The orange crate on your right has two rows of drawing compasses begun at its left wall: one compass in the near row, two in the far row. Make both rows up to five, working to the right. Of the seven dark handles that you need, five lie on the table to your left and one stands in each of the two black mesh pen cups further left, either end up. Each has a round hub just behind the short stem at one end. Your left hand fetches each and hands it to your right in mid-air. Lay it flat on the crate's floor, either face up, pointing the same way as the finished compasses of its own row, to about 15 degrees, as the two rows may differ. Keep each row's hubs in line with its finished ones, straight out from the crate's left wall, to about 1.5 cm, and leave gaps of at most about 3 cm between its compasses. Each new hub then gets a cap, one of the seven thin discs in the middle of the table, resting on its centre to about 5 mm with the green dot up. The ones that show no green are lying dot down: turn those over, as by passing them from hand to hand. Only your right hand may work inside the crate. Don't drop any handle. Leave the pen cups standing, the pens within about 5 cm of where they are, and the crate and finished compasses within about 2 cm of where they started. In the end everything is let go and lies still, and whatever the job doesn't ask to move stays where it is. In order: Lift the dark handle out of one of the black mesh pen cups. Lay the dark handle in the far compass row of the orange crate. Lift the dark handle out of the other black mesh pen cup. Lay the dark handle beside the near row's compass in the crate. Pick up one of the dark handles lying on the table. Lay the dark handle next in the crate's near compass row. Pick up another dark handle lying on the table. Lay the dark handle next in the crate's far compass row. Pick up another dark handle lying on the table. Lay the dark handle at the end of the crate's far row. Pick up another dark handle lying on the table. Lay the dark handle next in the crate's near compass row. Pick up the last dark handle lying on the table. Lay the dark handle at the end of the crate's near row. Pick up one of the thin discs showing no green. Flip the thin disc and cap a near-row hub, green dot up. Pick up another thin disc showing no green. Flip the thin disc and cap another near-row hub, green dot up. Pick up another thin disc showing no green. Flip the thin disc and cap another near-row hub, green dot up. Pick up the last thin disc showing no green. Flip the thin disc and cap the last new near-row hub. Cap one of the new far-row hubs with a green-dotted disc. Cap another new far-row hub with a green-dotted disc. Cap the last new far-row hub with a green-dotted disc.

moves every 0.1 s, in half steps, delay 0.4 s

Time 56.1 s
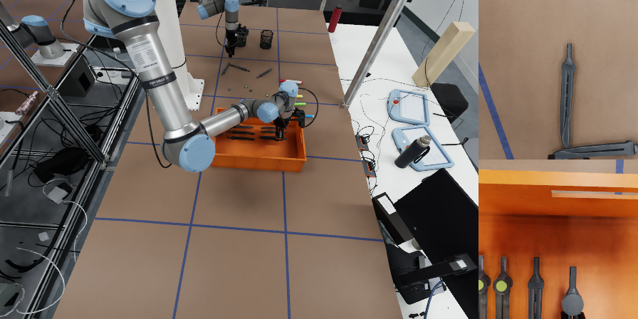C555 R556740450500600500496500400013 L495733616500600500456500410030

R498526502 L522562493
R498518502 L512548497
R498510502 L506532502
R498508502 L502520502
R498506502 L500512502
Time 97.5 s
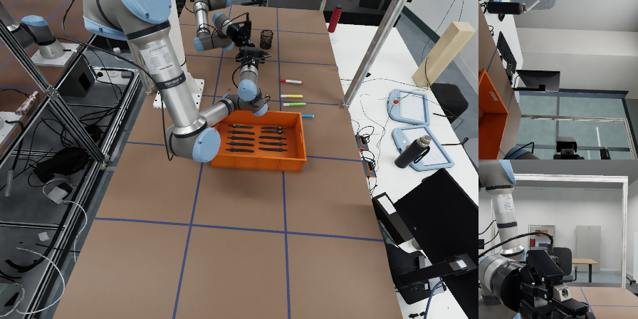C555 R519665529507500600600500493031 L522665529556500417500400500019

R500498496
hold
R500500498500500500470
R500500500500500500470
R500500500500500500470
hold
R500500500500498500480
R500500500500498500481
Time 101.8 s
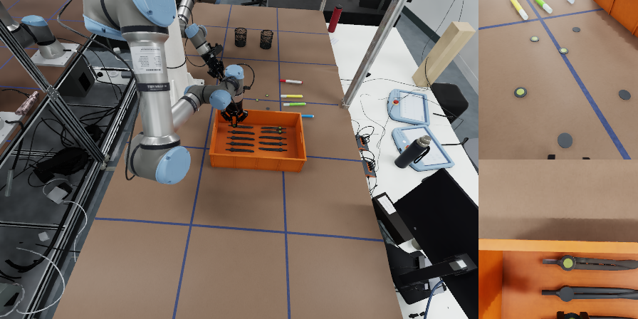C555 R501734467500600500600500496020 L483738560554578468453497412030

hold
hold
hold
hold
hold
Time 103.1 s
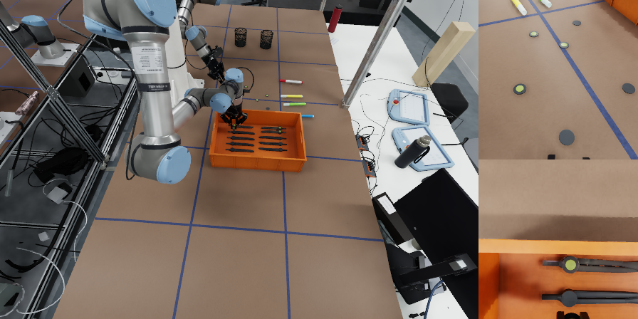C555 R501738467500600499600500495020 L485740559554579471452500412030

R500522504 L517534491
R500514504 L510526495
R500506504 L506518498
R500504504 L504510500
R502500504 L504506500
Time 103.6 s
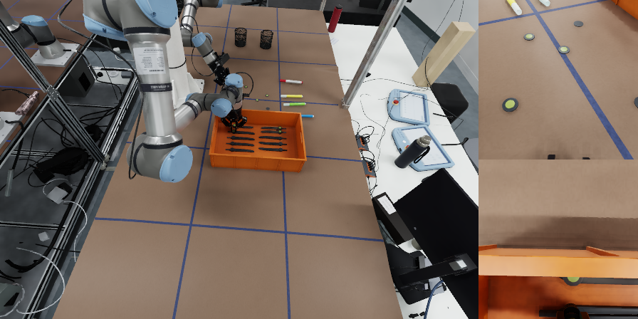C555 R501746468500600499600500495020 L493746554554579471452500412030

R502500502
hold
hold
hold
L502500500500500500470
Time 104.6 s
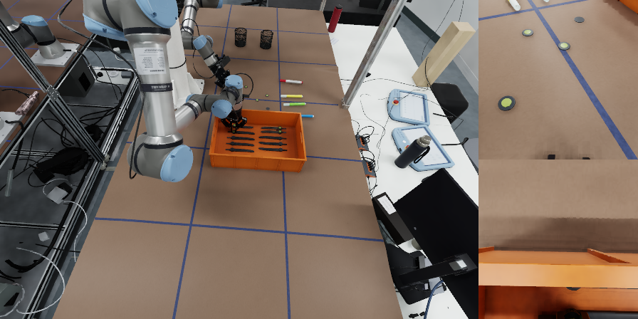C555 R501747469500600500600500495020 L494749554554579470452500412030

R498500500500500500514 L500492502500500500481
R498500500500500500511 L502484502
R498486500500500500511 L502460500
R498474500500500500511 L504436500496500500490
R500436500500500500510 L514402493480496501490
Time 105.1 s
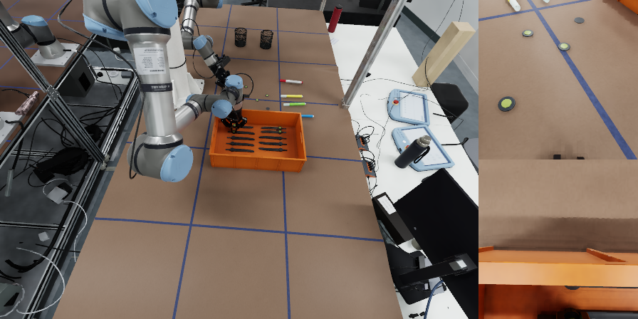C555 R501747469500600500600500495020 L494749554554579470452500412019

R500402500 L525374488466492502490
R500356500 L541350479440484506490
R500318498 L554332472418478509490
R507290510512500499500 L562322468403474515490
R513274521522500499500 L568314465395472519490
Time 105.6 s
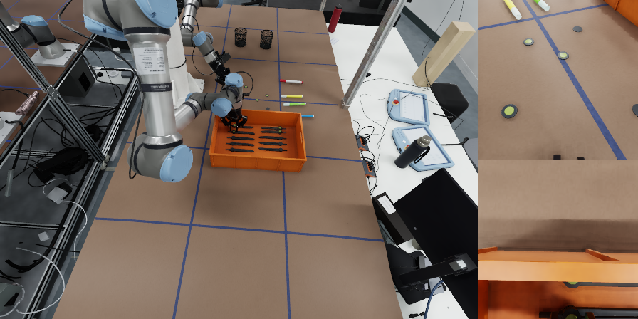C555 R501742469500600500600500496031 L495741553554578468453496412019

R527272550548500497500 L572310463389472523490
R541274573570500497500 L574308463387474526490
R551286599594500496500 L574308465388476530490
R558294614612500494500 L574310467388480532490
R558320622618500492500 L574310465386484534490
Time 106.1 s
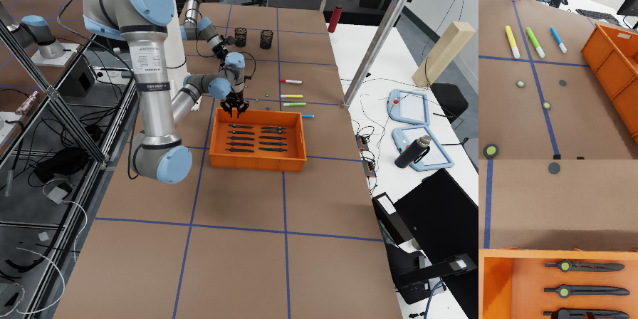C555 R502717470500600504600500495031 L502719549555563445464459416019

R543364597598500493500 L556354474414488526490
R539382600600498493500 L556354474414490526490
R527412578582498496500 L539398483439494518490
R528424594594498496500 L540394473437496520490
R529430608606498495500 L542390463435498522490
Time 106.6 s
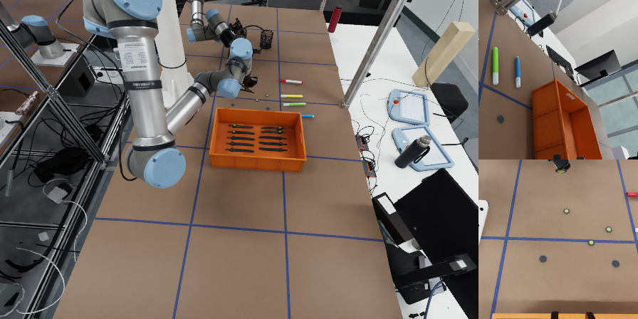C555 R510686486504587549600499494031 L513690543556532424483415451019

R532436620616500494500 L532408444445498518490
R531440630622498496500 L523428428459498515490
R524450613610498497500 L514454433475500510490
R518458595592498498500 L508474441486500505490
R508470562564498500500 L505486460492500503490
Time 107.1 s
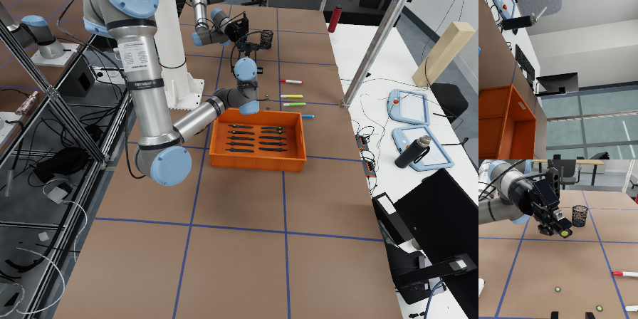C555 R516673500506554584600498494031 L520673539556509418495401485019

R504482536540498501500 L502492476
R501490520522500503500 L503494488
R501496510510500501500 L502496496
R498498506
hold
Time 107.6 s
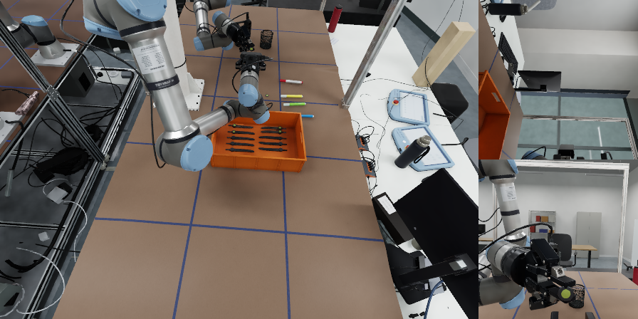C555 R520666516507507600600499493031 L522666530556501417500400499019

hold
R499500514
R500500526
R501500548
R502502566
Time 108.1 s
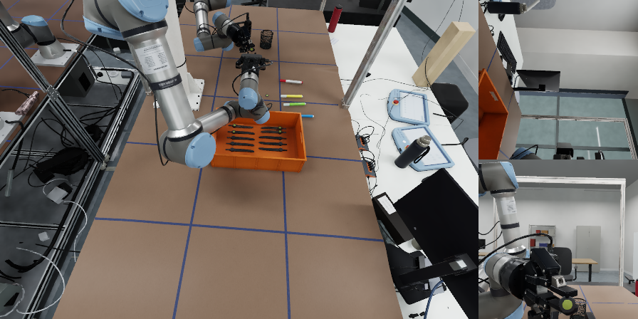C555 R520665518506500600600500494031 L522665529556500417500400500019

R505502568
R504502562
R503502544
R502500528
R501500514
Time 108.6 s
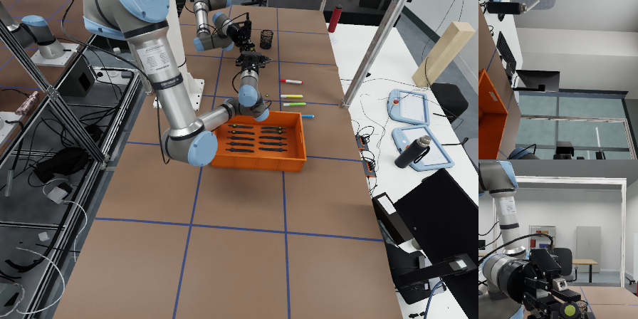C555 R520665523506500600600500494031 L522665529556500417500400500019

R500500506
hold
hold
R502500500500500500470
R500500500500500500470
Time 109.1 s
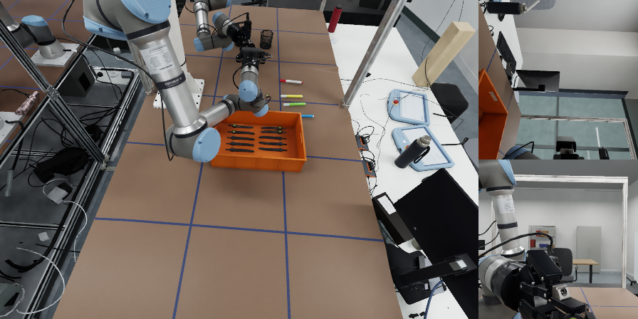C555 R520665529506500600600500494031 L522665529556500417500400500019

R500500500500500500470
hold
R500500500500500500480
R500500500500500500481
R500500500500500500481
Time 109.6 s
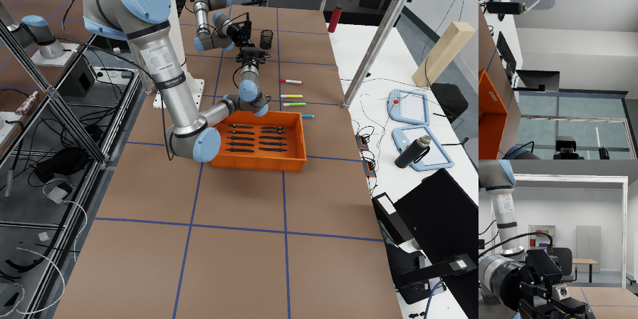C555 R520665529507500600600500493026 L522665529556500417500400500019

R500500500500500500481 L500500500500500500514
L500500500500500500511
R497500488 L498500506500500500511
R496500476 L497500512500500500511
R494504442490500501490 L490504531504500498509
R490508410480500501490 L483510545506500496500
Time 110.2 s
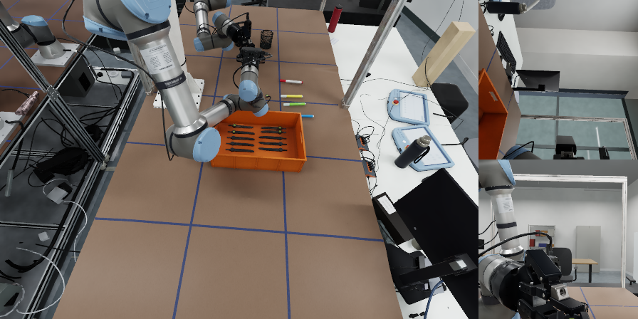C555 R520665529507500600600500493020 L522665529556500417500400500019

R484520375446500504490 L471538546523500484500
R476534347416500504490 L459566543538502475500
R467548330390500505490 L450602527560506462500
R469542360406500506490 L459590515552506466500
R467546362400500507490 L454608503563508460500
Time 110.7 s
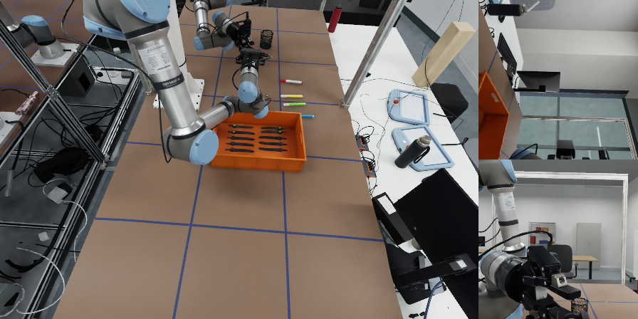C555 R519666524506504600600500494020 L521666532556501417499400498030

R469536390422498507490 L466580500546508471500
R466556380414498508490 L460600495558512466500
R469548400432498507490 L468576496544510475500
R464568384420500505490 L459598493556516468500
R469556404436500504490 L468576494544512475500
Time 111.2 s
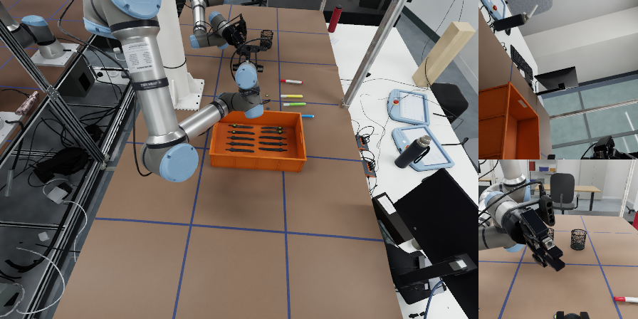C555 R515673501506554584600498494020 L515680535555514418481406471030

R462580386426500505490 L459598493556520470500
R453604369418498506490 L453618491568524465500
R446628353410498506490 L445642490582532460500
R441646342404498506490 L439660488592538460500
R444662353414498506490 L435668488596546461500
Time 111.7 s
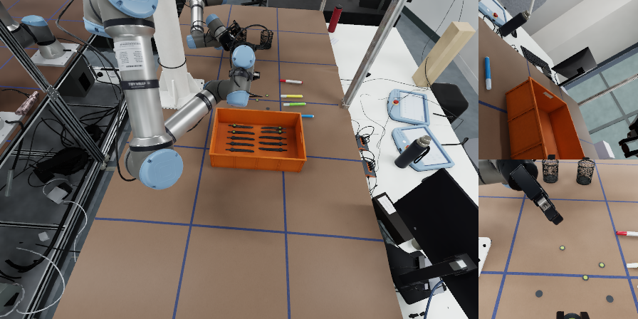C555 R512680488504579561600499494020 L510691535553526419466419452030

R449670369424498505490 L433670488598550465500
R461678402444498504490 L435662488594550472500
R473682432462498503490 L437652490589548476500
R483676457476498502490 L445632492577542483500
R490666477486498501490 L454614495567538487500
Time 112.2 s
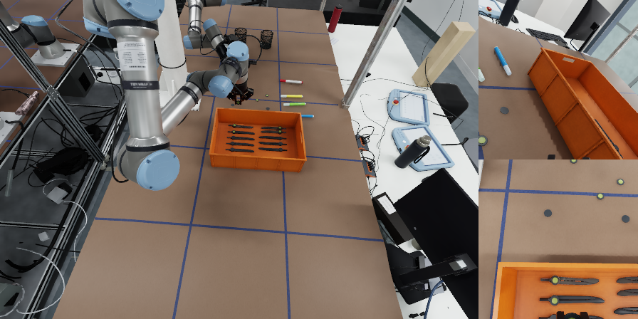C555 R504700468502598521600499495020 L503711533548548427444453432030

R495634486494500500490 L464586496550530493500
R497604492 L472564498538522495500
R498568494 L480542497524514498500
R500542496 L488526497514508499500
R500524496 L492514497508504499500
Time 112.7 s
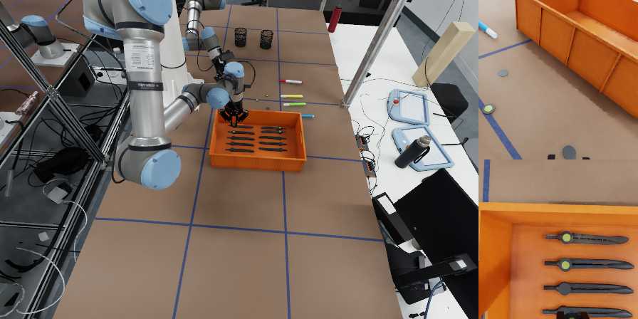C555 R501726458500600501600500496020 L494733532540572443424491435030

R500512496 L494508498
R500506498 L496504498
R500504498 L496504498
L498502498
hold
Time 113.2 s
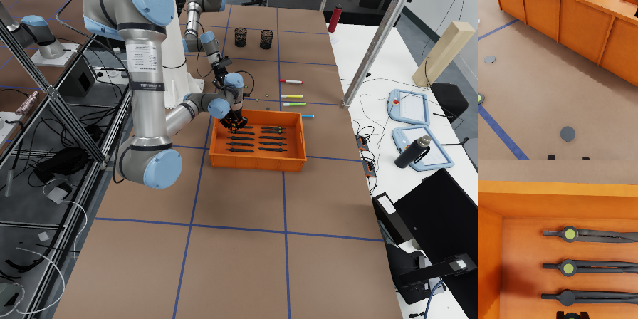C555 R500736457500600500600500496020 L492739532537578450420500441030

hold
hold
hold
R500506502 L505502492
R498514504 L513504481
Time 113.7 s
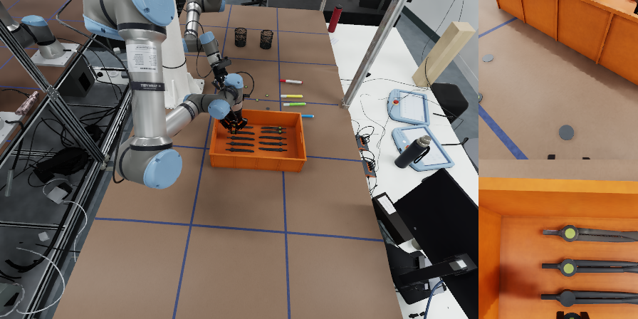C555 R500737457500600500600500496020 L491739531537579451419500441030

R499532508 L531512456
R499550512 L552518432
R499554512 L553534430
R501552510 L550548437
R501542508 L535548456
R500534506 L524544472
R500522504 L513534485
R500514504 L508526493
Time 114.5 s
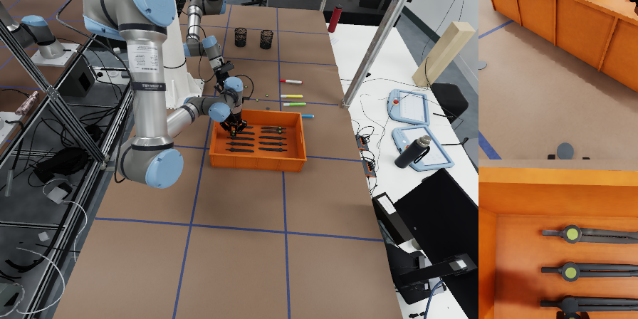C555 R500742458500600500600500496020 L496742525537579451419501441030

R500506504 L506516496
R500502504 L504510498
R502500502 L504504500
hold
hold
